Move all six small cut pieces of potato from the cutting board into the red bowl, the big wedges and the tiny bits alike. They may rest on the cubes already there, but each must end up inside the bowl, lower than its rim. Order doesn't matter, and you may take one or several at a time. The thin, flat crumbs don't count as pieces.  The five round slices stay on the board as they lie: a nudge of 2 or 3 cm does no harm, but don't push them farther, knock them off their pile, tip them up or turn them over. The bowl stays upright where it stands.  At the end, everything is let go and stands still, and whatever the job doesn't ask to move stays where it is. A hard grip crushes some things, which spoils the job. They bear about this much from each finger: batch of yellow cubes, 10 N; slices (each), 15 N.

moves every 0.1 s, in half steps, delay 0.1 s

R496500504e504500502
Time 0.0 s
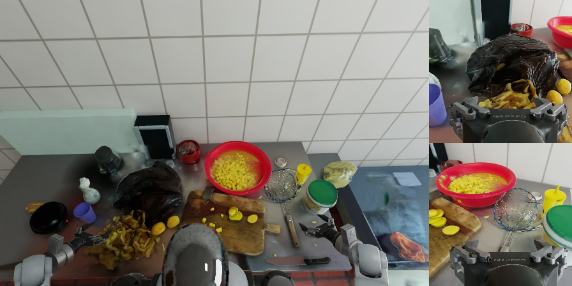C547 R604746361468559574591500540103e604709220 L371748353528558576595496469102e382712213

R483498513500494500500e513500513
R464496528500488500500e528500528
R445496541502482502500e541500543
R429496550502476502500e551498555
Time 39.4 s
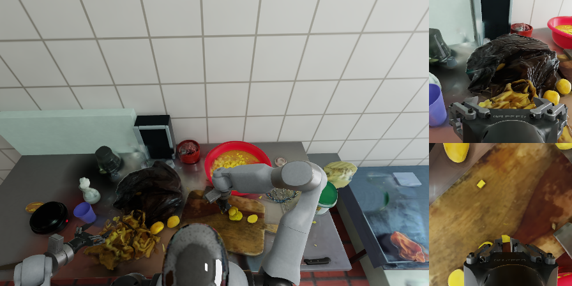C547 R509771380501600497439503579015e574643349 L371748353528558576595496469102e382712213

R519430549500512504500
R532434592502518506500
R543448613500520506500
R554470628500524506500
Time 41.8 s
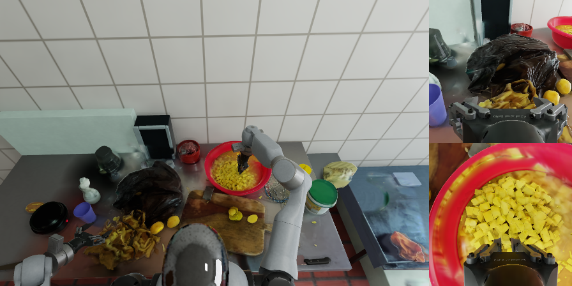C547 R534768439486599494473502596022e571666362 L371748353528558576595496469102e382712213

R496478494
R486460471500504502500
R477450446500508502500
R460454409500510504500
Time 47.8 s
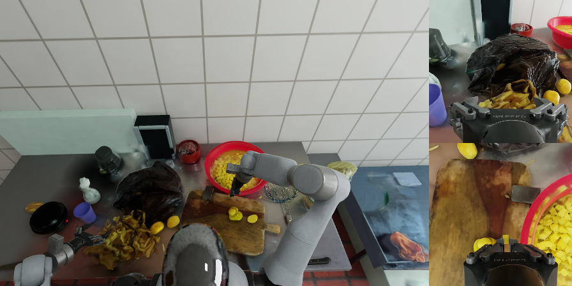C547 R520756397473596500511503599010e576630335 L371748353528558576595496469102e382712213

R564514620
R557534608
R538552569
R525558544
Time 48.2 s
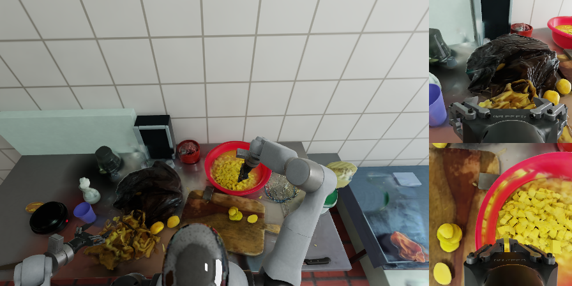C547 R531760419473596501512502599010e575639345 L371748353528558576595496469102e382712213

R511546519
R507532508e509526515
R504514504e510514507
R500504504
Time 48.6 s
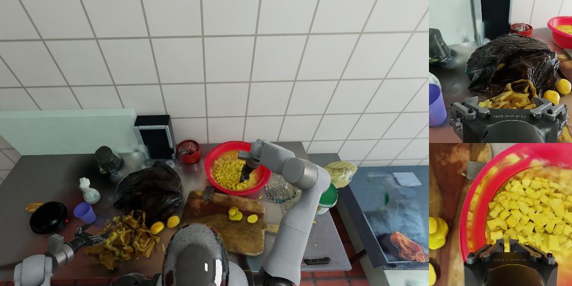C547 R534768423473596501512502599010e575645350 L371748353528558576595496469102e382712213

R500500504
R498500504
hold
R500498502500500500514
R500498502500500500514
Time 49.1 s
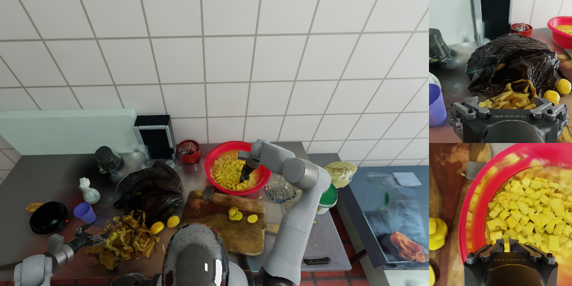C547 R534768423473596501512502599012e575646350 L371748353528558576595496469102e382712213

R500488502500500500510
R500478500
R502454498
R504436496
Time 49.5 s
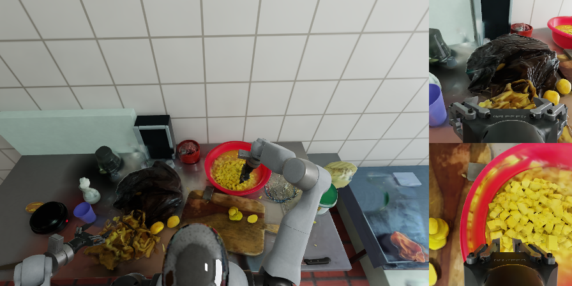C547 R534765423473596501512503599023e575644349 L371748353528558576595496469102e382712213

R509426489502500500540
R513428479500500500540
R520434469500500500536
R526440466500500498517
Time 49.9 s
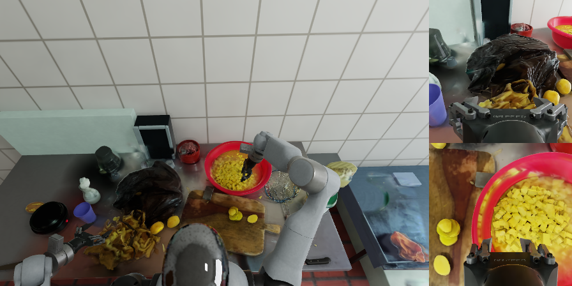C547 R535751420473596501512502599058e577638343 L371748353528558576595496469102e382712213

R520458469500500498507
R513474479e520488473
R509490487e515498487
R500496494
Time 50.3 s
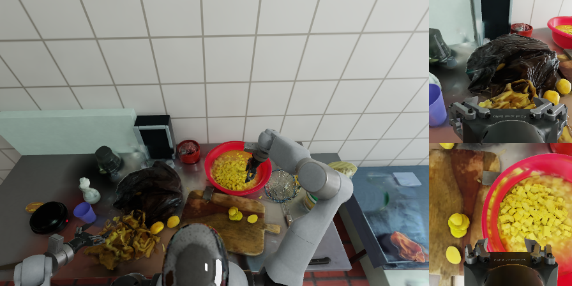C547 R539744415474597502512502599070e581633336 L371748353528558576595496469102e382712213

hold
hold
hold
hold
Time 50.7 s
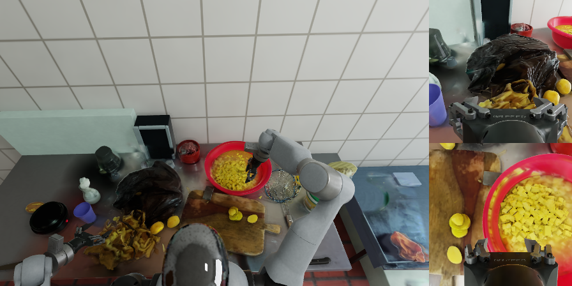C547 R539743415474596501512502599070e581633335 L371748353528558576595496469102e382712213

hold
hold
hold
hold
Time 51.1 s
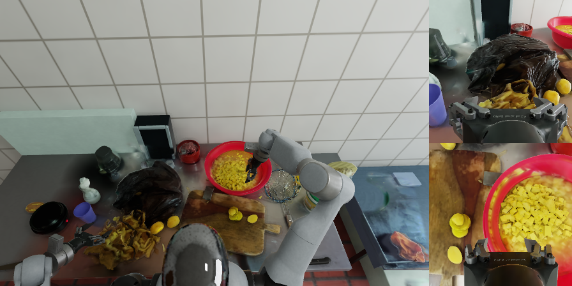C547 R539743415474596501512502599070e581633335 L371748353528558576595496469102e382712213

hold
hold
hold
hold
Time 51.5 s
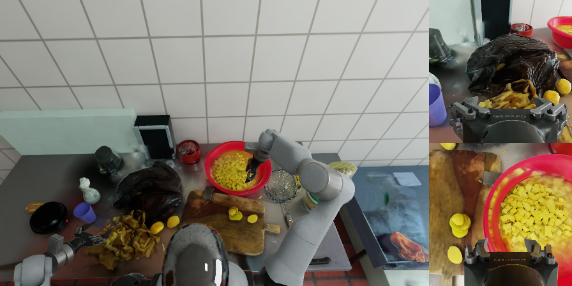C547 R539743415474596501512502599070e581633335 L371748353528558576595496469102e382712213

done
